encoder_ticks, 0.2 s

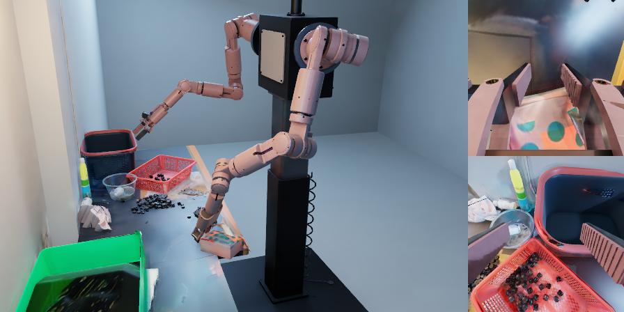R joints -102 83 118 -107 30 53 -14, 573 -450 240, 75 1 -67, 3 -100 2, 81. L joints -105 -85 141 -56 -61 30 32, 413 164 34, 6 -57 -82, -83 -48 28, 40. Torso joints 311. Base. Camera 731 1533 852, -29 -89 -34, -95 31 0
882,2992,3388,832,2394,2650,1889,81,851,1083,3649,1415,1356,2394,2417,40,311,0,0,2048

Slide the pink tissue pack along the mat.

882,2992,3388,832,2394,2650,1889,81,859,1097,3646,1398,1342,2405,2437,40,311,0,0,2048
